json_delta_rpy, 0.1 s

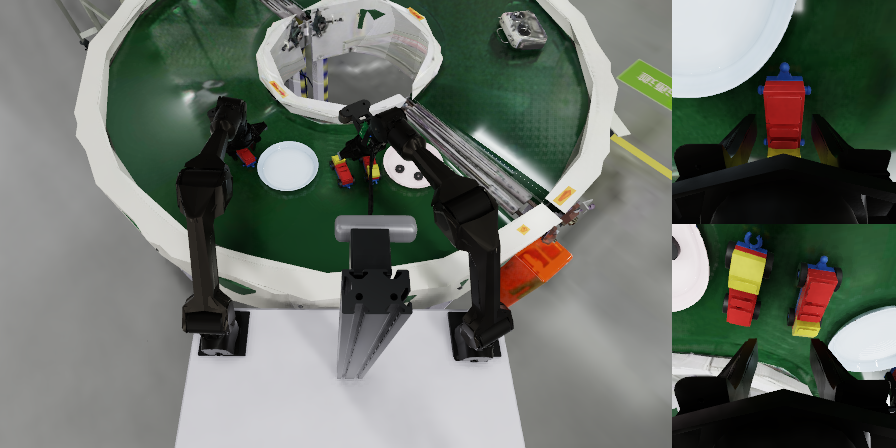R 464 -24 113, 38 22 -90, -51 86 0, 46. L 526 318 20, 20 15 -97, -64 77 -1, 53. Camera -191 30 936, 47 0 -88, 3 -100 1

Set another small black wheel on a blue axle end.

{"right": {"position": {"x": 0.9, "y": -2.2, "z": -0.3}, "rotation": {"roll": 0.0, "pitch": 0.1, "yaw": -0.2}}, "left": {"position": {"x": -0.9, "y": 1.6, "z": -1.0}, "grip": 0.58}}
